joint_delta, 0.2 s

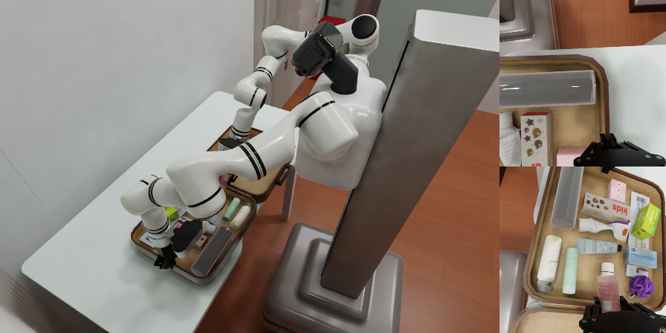R joints 84 110 -150 -77 62 63 -2, 304 93 102, 21 21 -95, 96 11 24, 31. L joints -38 -66 149 60 -94 -56 176, 318 409 43, 0 0 -100, 7 100 0, 6. Camera -72 711 894, 29 -64 -71, -91 -42 0

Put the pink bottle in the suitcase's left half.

R538568505518433527650485 L500500500500500500500494
